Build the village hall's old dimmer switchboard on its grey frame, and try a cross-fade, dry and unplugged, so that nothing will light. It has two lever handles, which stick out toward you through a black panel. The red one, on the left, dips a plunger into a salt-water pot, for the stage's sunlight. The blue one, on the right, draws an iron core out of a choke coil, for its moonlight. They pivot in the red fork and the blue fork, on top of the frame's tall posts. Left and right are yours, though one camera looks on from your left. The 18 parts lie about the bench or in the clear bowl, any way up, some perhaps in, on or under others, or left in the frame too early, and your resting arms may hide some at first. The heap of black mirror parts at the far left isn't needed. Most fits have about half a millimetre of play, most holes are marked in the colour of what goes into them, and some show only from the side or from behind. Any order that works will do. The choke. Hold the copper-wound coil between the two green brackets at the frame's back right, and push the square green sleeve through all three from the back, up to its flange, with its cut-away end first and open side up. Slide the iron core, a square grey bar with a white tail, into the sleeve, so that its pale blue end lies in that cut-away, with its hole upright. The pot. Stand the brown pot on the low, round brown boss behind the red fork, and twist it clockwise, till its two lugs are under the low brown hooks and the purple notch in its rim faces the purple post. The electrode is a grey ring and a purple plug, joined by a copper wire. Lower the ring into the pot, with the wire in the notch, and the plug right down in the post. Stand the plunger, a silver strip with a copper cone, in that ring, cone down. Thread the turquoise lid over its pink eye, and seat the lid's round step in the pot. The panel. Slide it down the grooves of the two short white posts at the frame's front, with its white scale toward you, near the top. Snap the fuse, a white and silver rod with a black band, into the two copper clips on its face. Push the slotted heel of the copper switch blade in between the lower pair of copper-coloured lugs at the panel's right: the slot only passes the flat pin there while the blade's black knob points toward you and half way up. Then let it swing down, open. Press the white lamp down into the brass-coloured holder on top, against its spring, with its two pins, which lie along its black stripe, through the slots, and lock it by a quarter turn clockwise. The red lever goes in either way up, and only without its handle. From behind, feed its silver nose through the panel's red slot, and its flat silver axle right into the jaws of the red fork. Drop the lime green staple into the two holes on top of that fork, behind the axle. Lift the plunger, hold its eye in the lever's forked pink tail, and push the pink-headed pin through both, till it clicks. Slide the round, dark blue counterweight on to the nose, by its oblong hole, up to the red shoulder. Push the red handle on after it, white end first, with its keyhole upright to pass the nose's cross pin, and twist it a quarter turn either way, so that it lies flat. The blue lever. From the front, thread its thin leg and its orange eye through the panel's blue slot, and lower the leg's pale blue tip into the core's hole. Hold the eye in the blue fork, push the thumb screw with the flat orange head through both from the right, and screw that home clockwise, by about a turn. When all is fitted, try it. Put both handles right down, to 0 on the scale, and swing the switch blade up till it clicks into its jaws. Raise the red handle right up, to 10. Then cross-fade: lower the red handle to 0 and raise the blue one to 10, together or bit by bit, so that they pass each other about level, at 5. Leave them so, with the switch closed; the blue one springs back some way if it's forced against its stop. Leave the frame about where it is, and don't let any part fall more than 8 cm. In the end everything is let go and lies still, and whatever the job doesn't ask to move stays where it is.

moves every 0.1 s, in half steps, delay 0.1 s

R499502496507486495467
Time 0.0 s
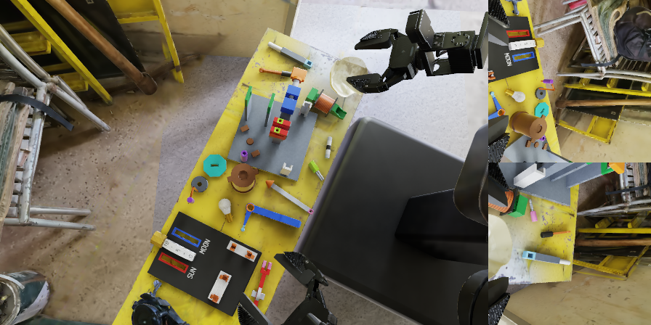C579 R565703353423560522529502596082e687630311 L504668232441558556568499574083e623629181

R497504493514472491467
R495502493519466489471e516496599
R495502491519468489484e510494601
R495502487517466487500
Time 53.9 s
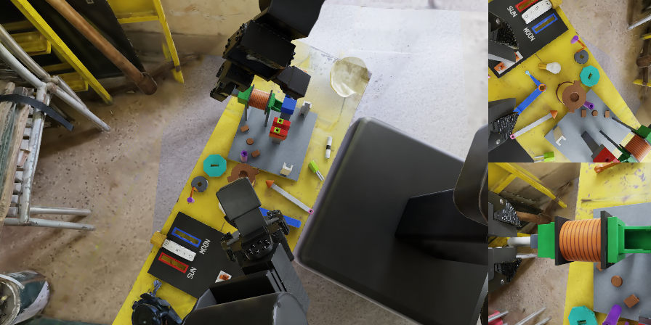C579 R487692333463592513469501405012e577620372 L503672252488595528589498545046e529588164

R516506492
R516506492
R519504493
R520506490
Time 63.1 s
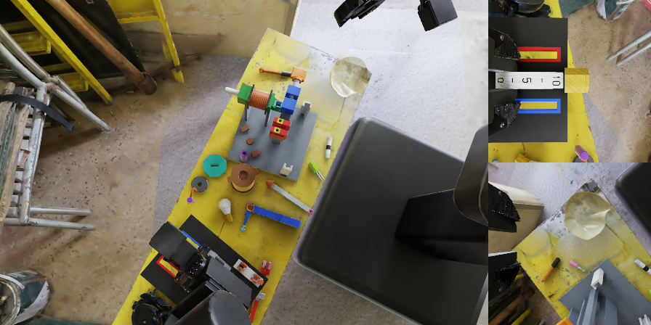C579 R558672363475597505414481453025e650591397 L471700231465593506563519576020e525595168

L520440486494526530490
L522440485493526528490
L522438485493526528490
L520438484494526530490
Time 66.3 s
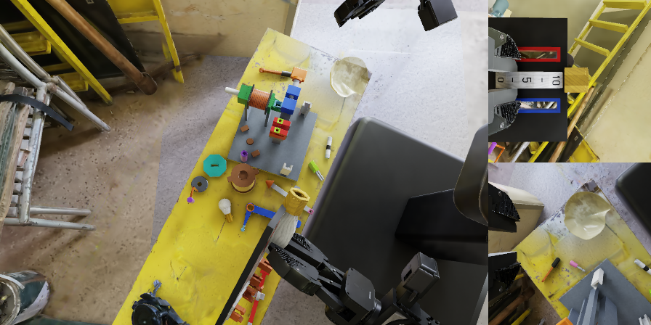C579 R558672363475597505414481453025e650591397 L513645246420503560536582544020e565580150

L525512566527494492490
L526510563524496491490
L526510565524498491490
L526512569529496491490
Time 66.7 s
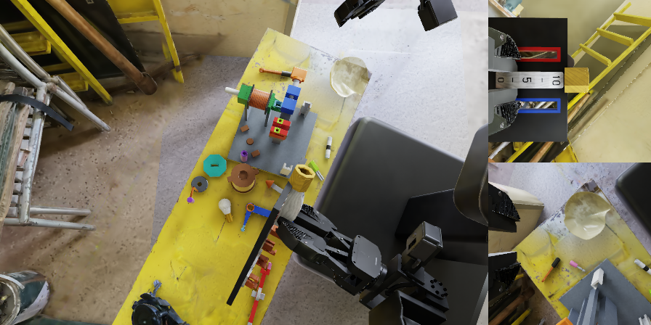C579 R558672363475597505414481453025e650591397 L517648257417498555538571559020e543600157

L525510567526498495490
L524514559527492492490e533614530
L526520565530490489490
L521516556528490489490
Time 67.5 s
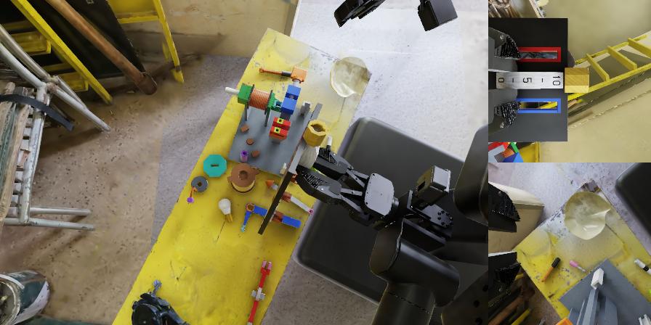C579 R558672363475597505414481453025e650591397 L528656283412491546539539583020e548641179

L520512559529492491490e566568552
L518510553525492493490e571556546
L518512549523492493490
L518510549523492493490
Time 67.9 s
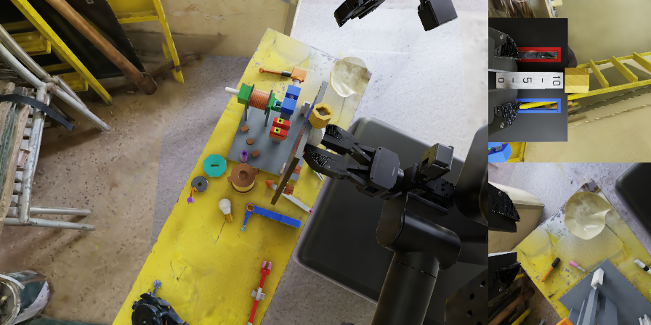C579 R558672363475597505414481453025e650591397 L532659293409488540537522590020e559652188

L516508548521494494490e566536546
L508502533516496496490e568524528
L508506521513494495490
L505504519512494498490
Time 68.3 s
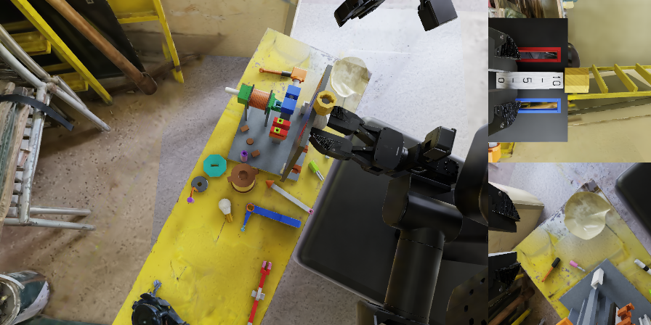C579 R558672363475597505414481453025e650591397 L535661301408488536535511593020e569657195

L506500521510496498490e550510520
L504498516508498499490e557506511
L503502507507496497490
L500500506506496498490
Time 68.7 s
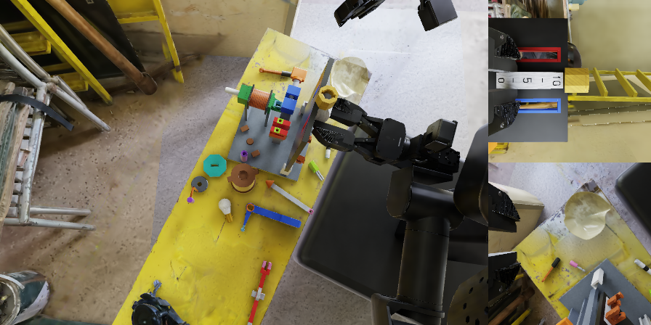C579 R558672363475597505414481453025e650591397 L536663305407488534533504594020e578659199

L501496508e542500510
L501496508504498500490e551498506
L501502504506496498490
L500498504
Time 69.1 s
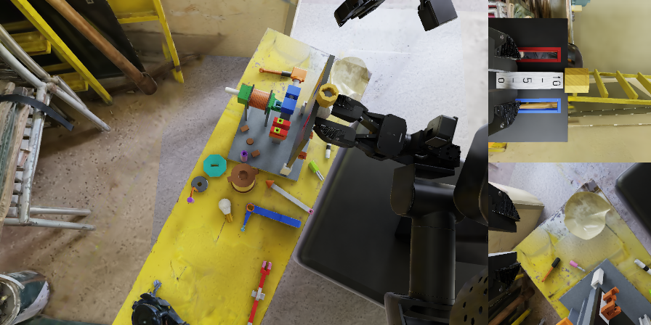C579 R558672363475597505414481453025e650591397 L537663306406488533533502594020e584659201

L500494504
L498494501e518498502
L498494501e517498500
L497496499
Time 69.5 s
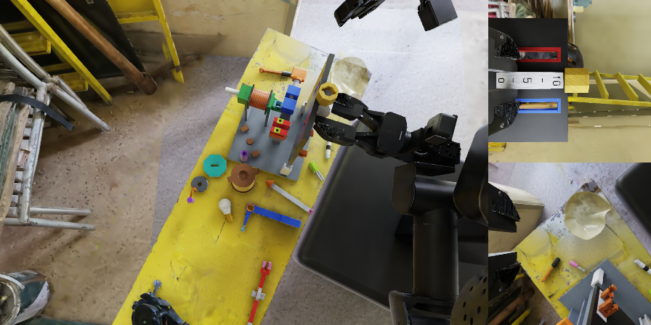C579 R558672363475597505414481453025e650591397 L537663307406488532532501595020e586660202

L497494499
L498496501
L500496500
hold
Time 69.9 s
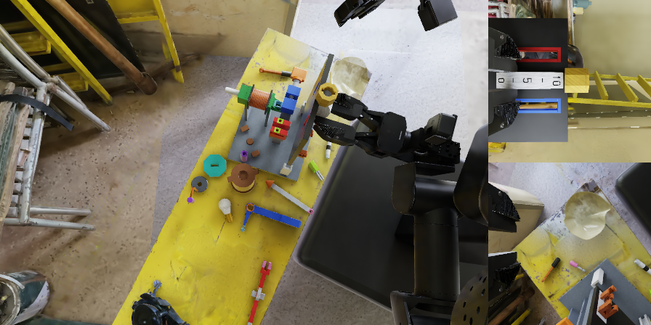C579 R558672363475597505414481453025e650591397 L537663307406488532532500595020e587659202

hold
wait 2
L499504498
L499508498
L499514498
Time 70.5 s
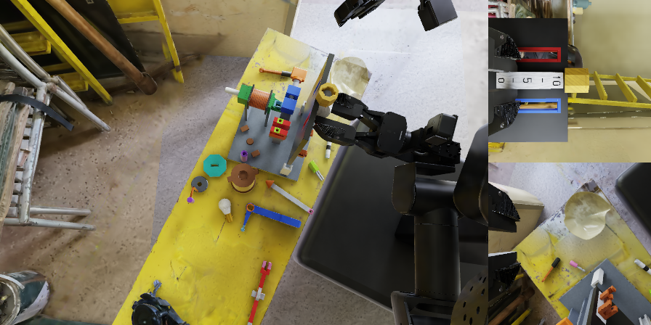C579 R558672363475597505414481453025e650591397 L537663307406488532532500595020e587659202

L499516498e523496500
L497516499e529496502
L499518498
L499514498
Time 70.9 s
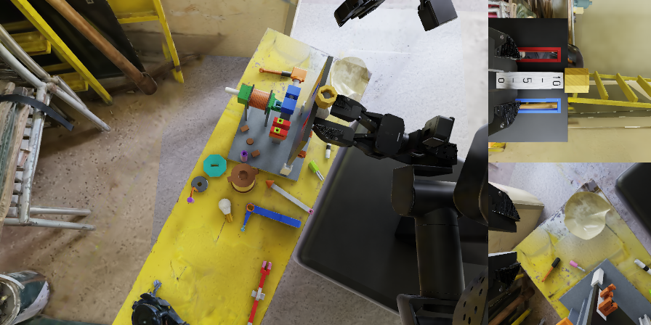C579 R558672363475597505414481453025e650591397 L537665307406488532532500595020e590659202

L500510500
L500512500
L500512500e516498503
L500508500e516498503
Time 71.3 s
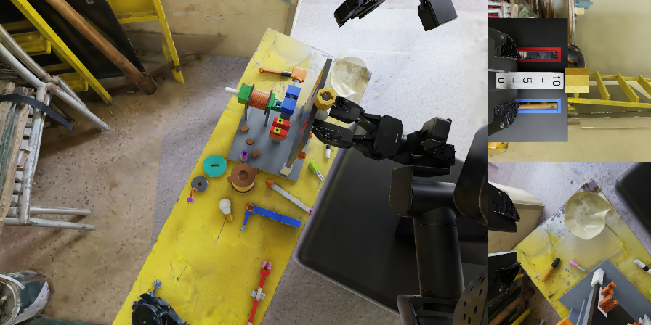C579 R558672363475597505414481453025e650591397 L537667307406487532532500595020e590659203

L500506500
L500506500
L500504500
L500504500
L500504500
L500504500
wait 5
L500506500
L502510499
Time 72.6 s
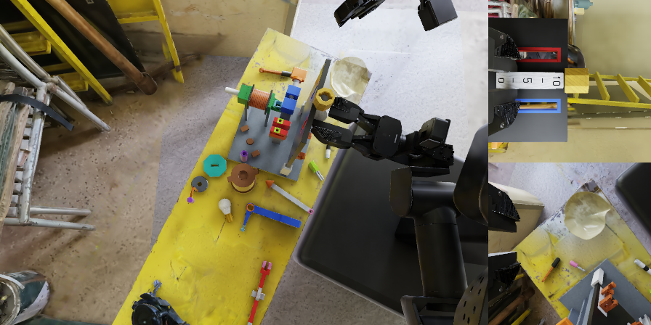C579 R558672363475597505414481453025e650591397 L537667307406487531532500595020e592659203

L502512499
L502514499
L501514502
L501512502
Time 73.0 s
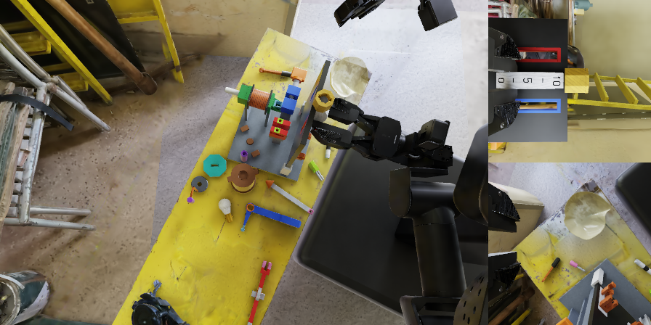C579 R558672363475597505414481453025e650591397 L536668306406486531531499595020e592659203

L503512501
L503512503
L503512503
L503512501
L503512501
L503512503
L503512503
L503512501
L503512501
L503512503
L503512503
L504508500498502501490
L505502502
L505496502498500501490
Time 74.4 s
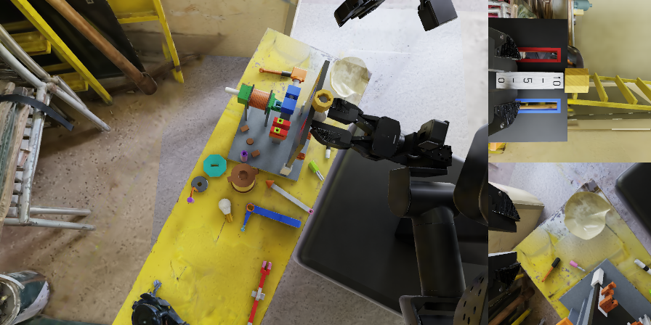C579 R558672363475597505414481453025e650591397 L536668306406486531531499595020e592659203

L505492502499500503490
L504494500
L502494499e511498500
L502494499e513498500
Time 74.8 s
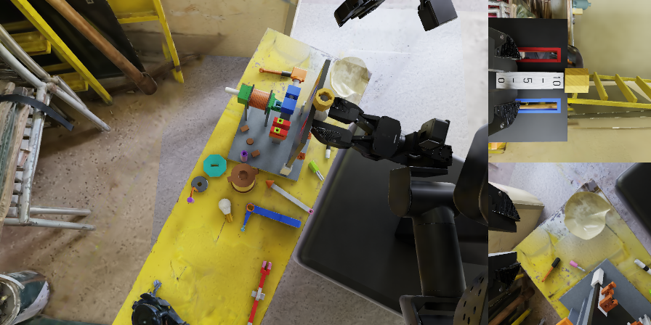C579 R558672363475597505414481453025e650591397 L537668307406486531532500595020e592659203

L502494499
L502494499
L502492499
L502494499
L502494499
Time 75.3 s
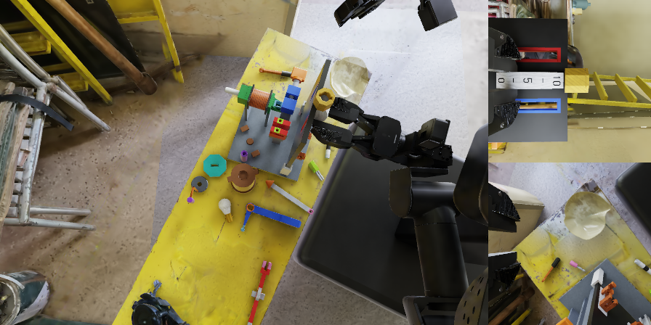C579 R558672363475597505414481453025e650591397 L537668307406486531532500595020e593659203

L500496500
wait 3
L498502501
L498506501
L498510501
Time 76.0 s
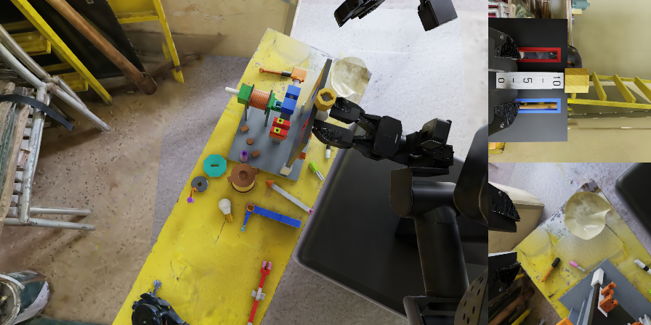C579 R558672363475597505414481453025e650591397 L537667307406485531531499595020e593659203

L500512500
L501512502
L501510502
L501510502
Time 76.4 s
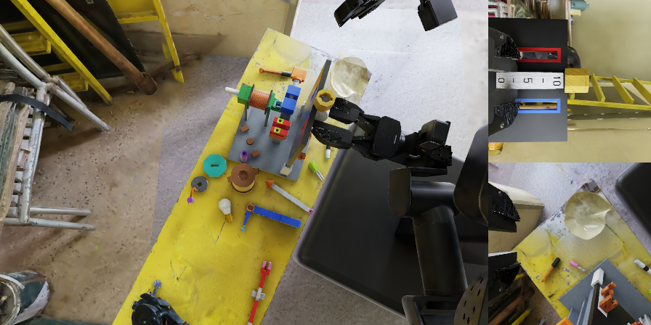C579 R558672363475597505414481453025e650591397 L537667306406484530531499595020e593659204

L501510502
L501510502
L501510502
L501510502
L501510502
L501510502
L501510502
L501510502
L501510502
L501510502
L501510502
L501506502
L501500502
L501494502498502501490
L502492499
L502492499
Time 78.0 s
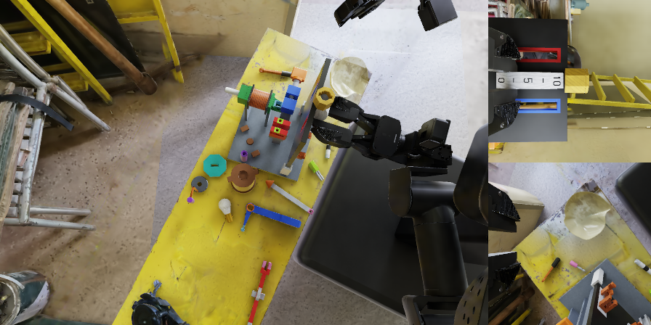C579 R558672363475597505414481453025e650591397 L537667307406485531532500595020e593659203

L501496497
hold
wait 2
L500500494
L500500496
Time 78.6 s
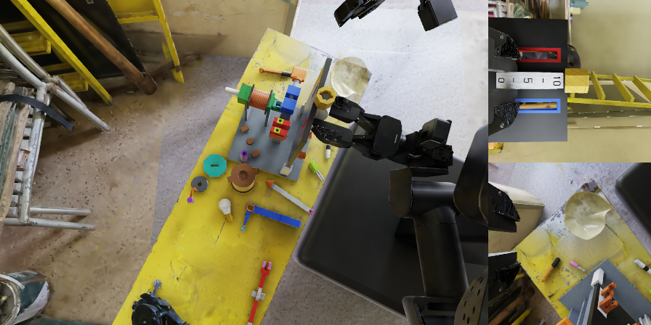C579 R558672363475597505414481453025e650591397 L537666307406484532532500595020e593659203

L499500496
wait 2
L500502500
L498506501
L498506501
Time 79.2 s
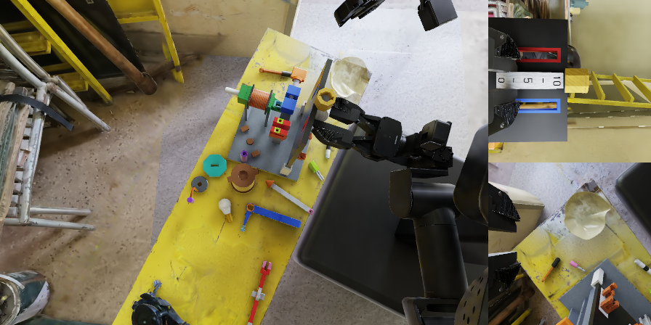C579 R558672363475597505414481453025e650591397 L537667306406484532532500595020e593658203

L498508501
L498510501
L498512501
L498508501
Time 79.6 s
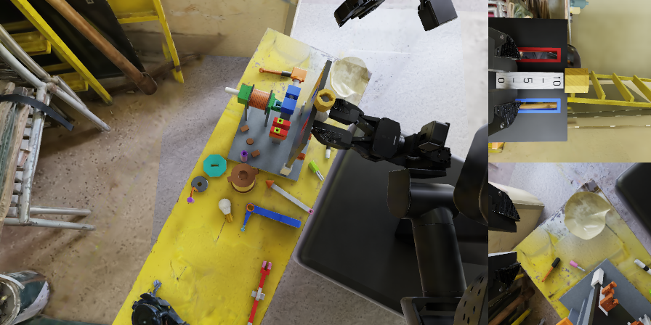C579 R558672363475597505414481453025e650591397 L537669307407484532532500595020e593659203

L498504501e510498505
Le510498505
hold
hold
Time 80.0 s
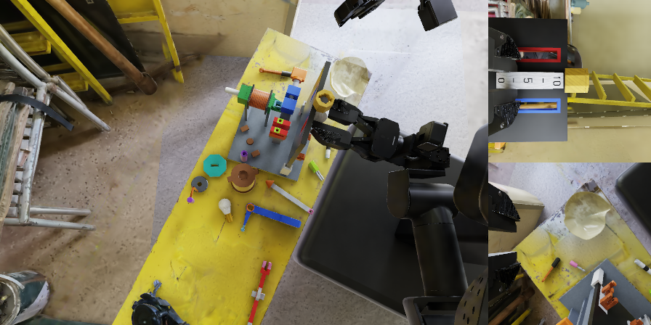C579 R558672363475597505414481453025e650591397 L537669307406484532532500595020e593659204

hold
L500518500
L500536500
L498546501
L498540501
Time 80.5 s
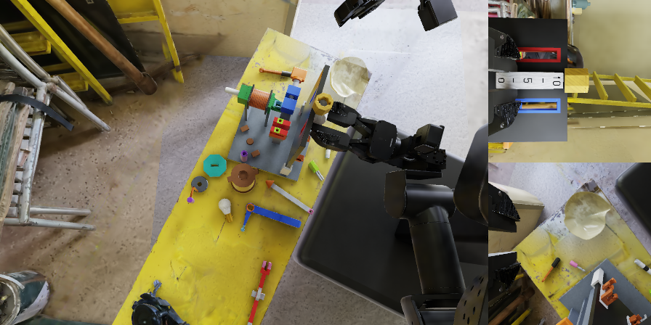C579 R558672363475597505414481453025e650591397 L537675306406484532532500595020e592659205

L498528501
L498524501
L498522501e509500512
L498520501e511500511
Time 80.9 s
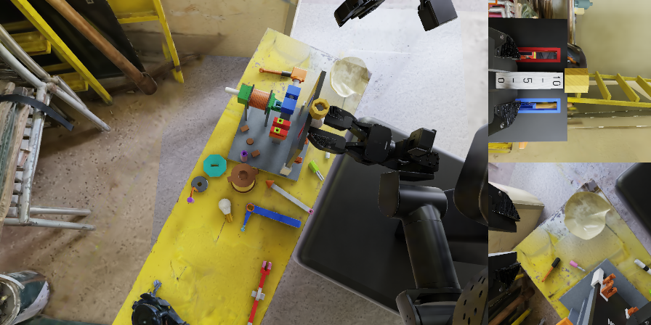C579 R558672363475597505414481453025e650591397 L537680307407484532532500595020e592660208

L499516498
L500512500
L500508500
L500508500
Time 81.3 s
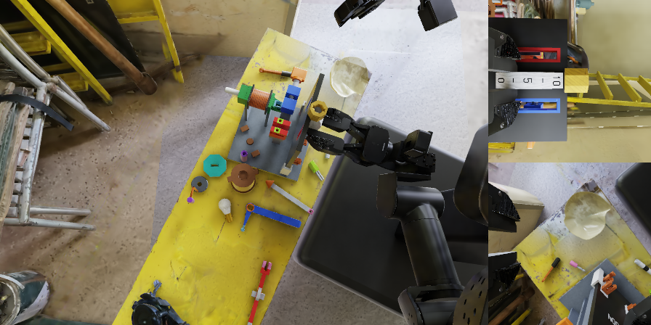C579 R558672363475597505414481453025e650591397 L537682307406484532532500595020e592660209

L499510498
L499512498
L499508498
L500506500
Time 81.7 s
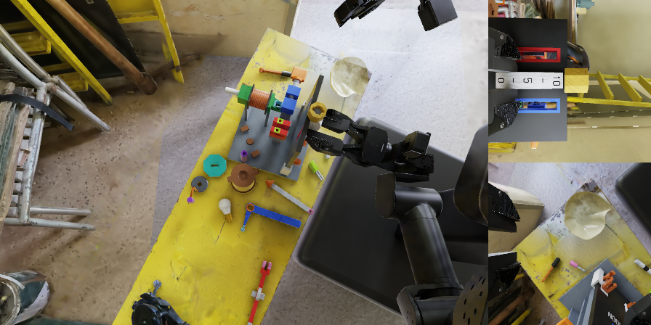C579 R558672363475597505414481453025e650591397 L537683306407484532532500595020e592660210

L500504500
L499504498
hold
L499504498
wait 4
R503504484501484502509 L500502500497500499518
R505510468503466503509 L500502500497500499518
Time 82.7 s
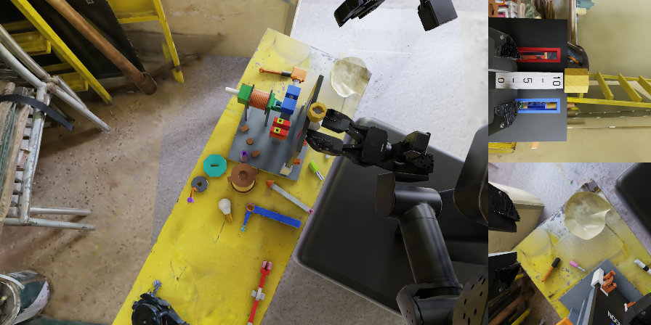C579 R558672362475597505415480451026e650591397 L537684307406484532532500595020e592660210

R508516463505460502507 L524506485497500499516
R507518461503460501500 L550504473498502501507
R506518464503464501500 L543498454492508495500
R505516473503470503500 L520488439488512490500e527462402
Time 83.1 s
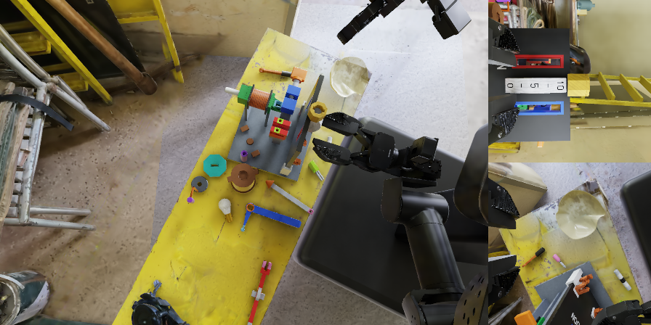C579 R559674355472596500432480429033e649592397 L542685303407486533533502594036e594659205

R504514477503476501500 L504486437488510490500e523458406
R503514480503476501500 L493488436486510490500
R500514477503474501500 L480484435485512489500
R502514476503474501500 L475480433485512489500
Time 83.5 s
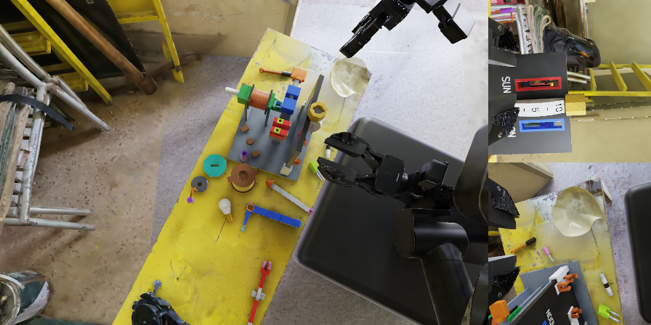C579 R560677349471596496448481417034e647595397 L542683291409496542541507591036e596651187

R500512478503474501500 L467478440485512489500
R500514478503474501500 L460480444483512489500
R499514479503474503500 L454480447485512489500
R500514478503474503500 L452480452486514490500
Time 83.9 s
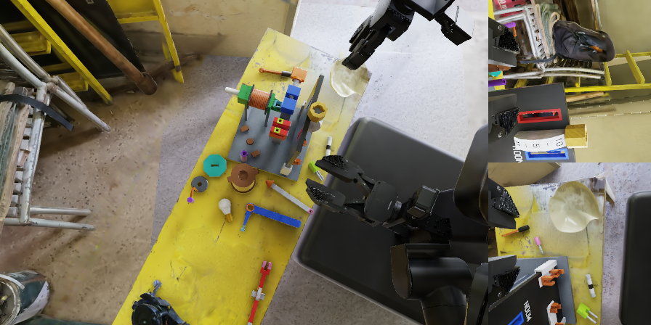C579 R560680344471595492465482408034e644599398 L535679278413509549550513586036e587639169

R500514478503474501500 L447480456486514490500e439428440
R498514477503474501500 L446482458486512490500e434424448
R497516480503474503500 L443482457486512490500
R499516479503474503500 L444480459486514490500
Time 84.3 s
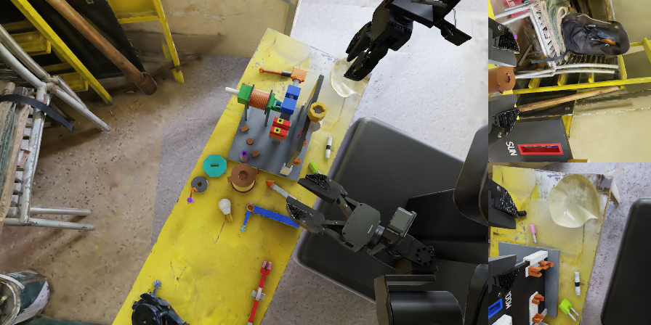C579 R560683338471595488485483403034e640604397 L523677268420523555559517579036e570621158

R500516478504474500500e477536496 L445478461486514492500
R499516479504474500500e474538495 L445480463486514492500
R497516480503474501500 L445482463486514490500
R497516480503474501500 L449482466486514490500
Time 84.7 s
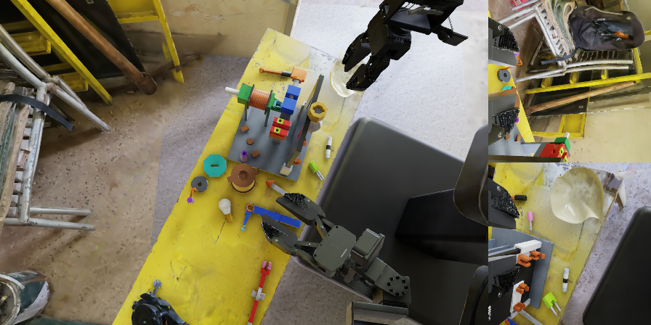C579 R560686334473595485505485401034e634610397 L511673258426534558566519573036e543599159

R495520476503470503500 L454484468486516490500
R496524472503464503500 L454488462484514491500e399378600
R497526469503460503500 L471494474490508497500e450430559
R495526470505460502500 L493500492496504500500
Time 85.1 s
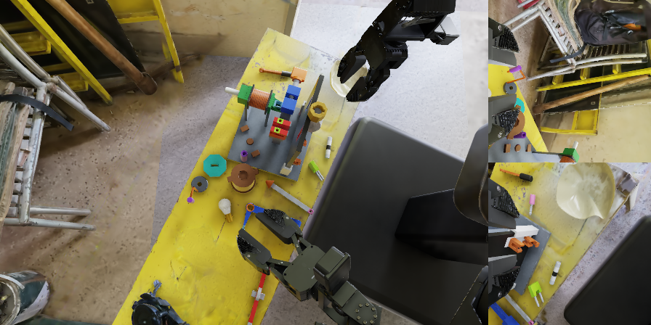C579 R560690328475595481526487404034e628615395 L502670253432542560572521566036e521578172

R497526469505462502500 L506502500
R497526469505462502500 L505500502
R497526469505460502500 L505500502
R497526469503460503500 L503500503
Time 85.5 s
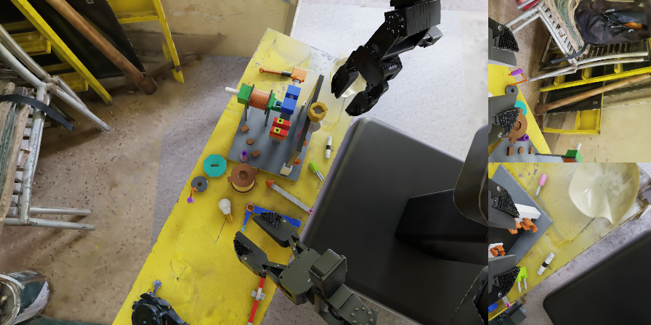C579 R559695322479595477552491415034e619622392 L502671252433543560573522565036e520576175

R497526469503460503500 L503500503
R499526468504460500500
R500526466504460500500e445492491
R501526468505460502500e446476499
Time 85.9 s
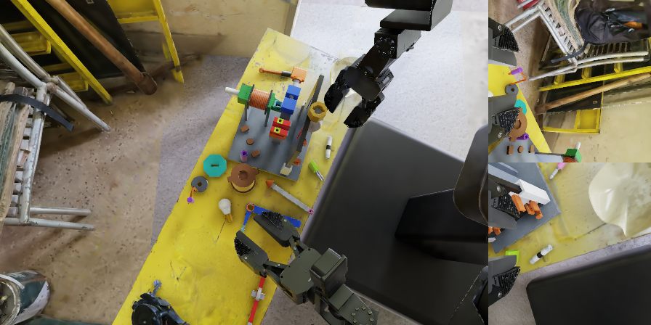C579 R558700315485595474574494433034e610626388 L502671252433543560573522565036e520576175

R502530471506458504500
R503532469503458503500
R507536472504460500500
R507536478504464500500e449468494
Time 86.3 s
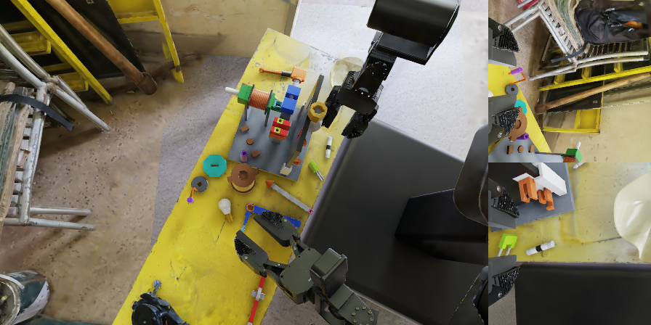C579 R558706309490596474590498457034e600622387 L502671252433543561573522565036e520576175

R507528489504476500500e460470496
R503526503504484500500
R501524504503488501500
R501524504503490501500
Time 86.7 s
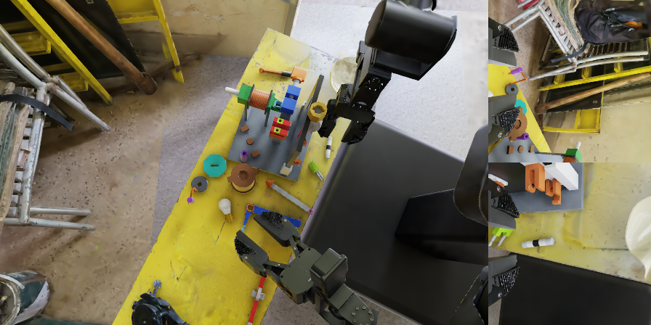C579 R558712306493596474596499473034e593618386 L502671252433543561573522565036e520576175

R503520503502492499500
R501516502500494500500
R499512503501494502500
R500512504
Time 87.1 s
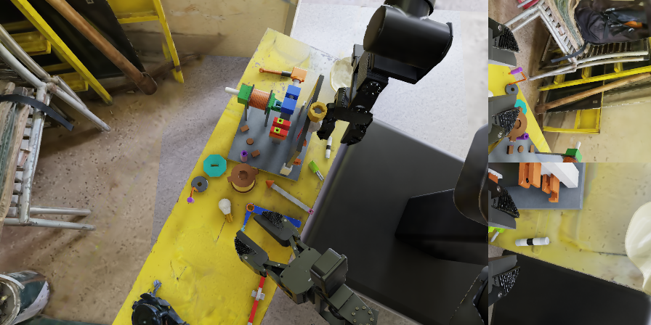C579 R559715306494596474597500478034e592617385 L502671252433543561573522565036e520576175

R501512502502494499500
R499512503
R496508501501496502500
R497504503
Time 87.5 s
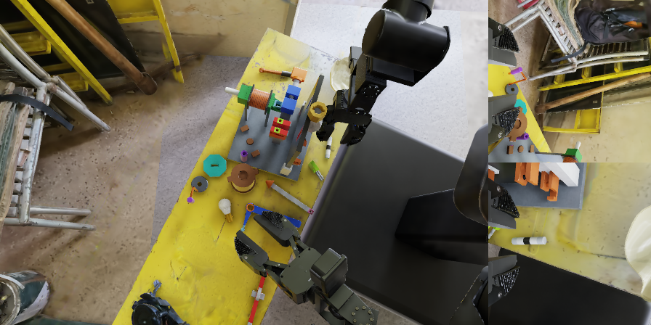C579 R559717306495596474598500481034e590617385 L502671252433543561573522565036e520576175

R499502503
hold
hold
R497518499
R499530496
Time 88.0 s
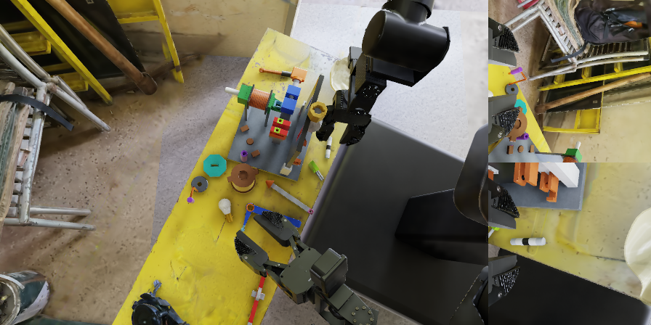C579 R559718306495596474598500482034e590617385 L502671252433543561573522565036e520576175

R502534495501502497500
R502526495
R500520496
R500518496
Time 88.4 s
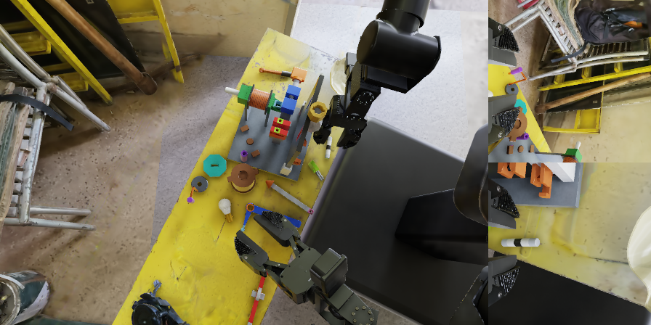C579 R558723305495597475598500481034e590620383 L502671252433543561573522565036e520576175

R500516496
R500516496
R500516496
R500516496
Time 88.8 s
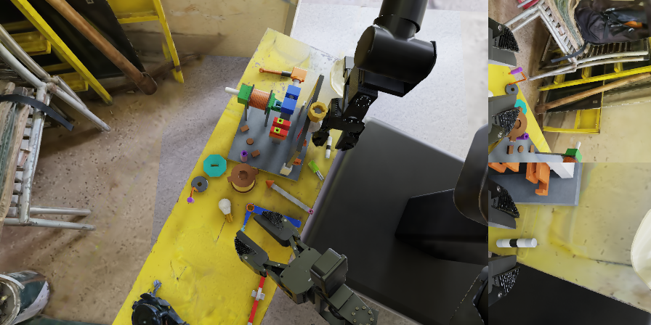C579 R558726305495597475598500481034e589621382 L502671252433543561573522565036e520576175

R501510497500500500466
R502506499500500500466
R502502499500500500475
R502502499500500500490
